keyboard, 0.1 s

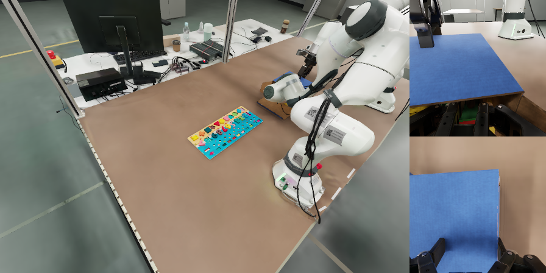R 689 635 1113, -17 97 -15, 73 23 65, 80. L 643 689 981, 77 41 48, 53 -1 -85, 25. Camera 752, 6 75 66, 100 -8 0

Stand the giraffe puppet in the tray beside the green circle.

L> a7 s5 z6
